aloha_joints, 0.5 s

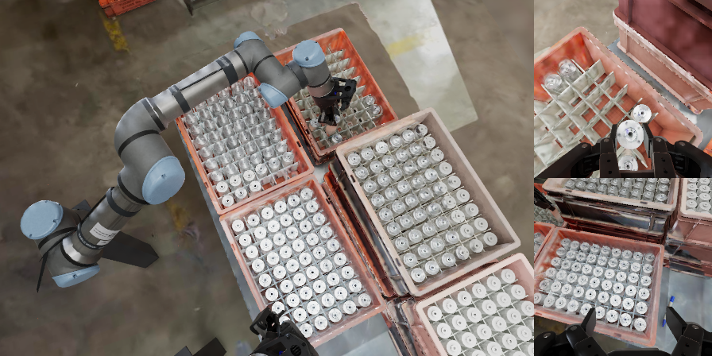R joints -71 -52 -111 -76 82 16, 375 -362 420, 52 2 -85, 0 -100 -2, 88. L joints -94 -147 -32 -77 71 53, 890 18 164, 20 -35 -92, -86 -51 0, 35. Camera 370 -273 1265, 19 24 -95, 78 -63 0
[-1.648, -2.569, -0.556, -1.342, 1.237, 0.916, 0.40, -1.246, -0.912, -1.939, -1.332, 1.423, 0.281, 1.00]

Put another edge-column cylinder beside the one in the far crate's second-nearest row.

[-1.648, -2.568, -0.619, -1.276, 1.237, 0.916, 0.00, -1.246, -0.912, -1.939, -1.332, 1.423, 0.281, 1.00]
